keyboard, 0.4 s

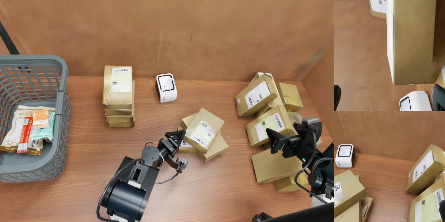R 464 601 343, -25 35 90, 96 0 27, 103. L 156 781 375, 71 4 70, -4 100 -2, 86. Camera 921, 11 84 53, 99 -13 0

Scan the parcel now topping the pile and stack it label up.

L> f1
